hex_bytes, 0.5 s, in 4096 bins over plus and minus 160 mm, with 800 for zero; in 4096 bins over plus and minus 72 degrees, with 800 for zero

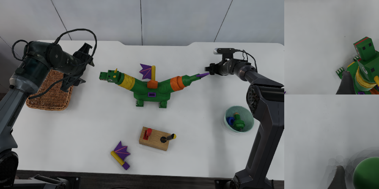R 357 831 546, 0 86 51, 100 0 -1, 63. L -211 572 373, 13 92 36, 49 -38 79, 56. Camera 855, -2 90 44, 100 3 0

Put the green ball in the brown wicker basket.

8047FC8007F5801800F3C8008008008008008006D9
